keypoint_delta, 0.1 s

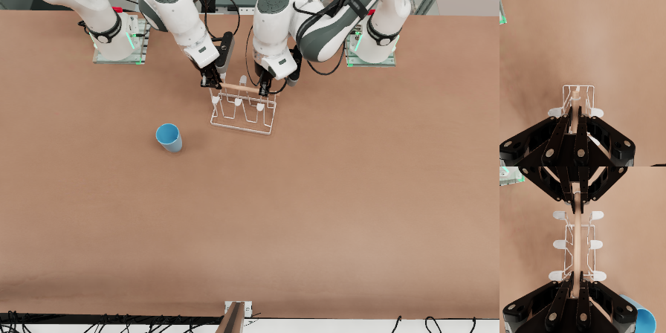R -104 863 587, 25 97 -6, -21 -1 -98, 16. L 53 858 555, 2 100 -2, -20 -1 -98, 15. Camera 1039, 0 95 33, 100 0 0

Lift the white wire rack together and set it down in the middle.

R494507500501498487508499517 L497509496499500519493499489
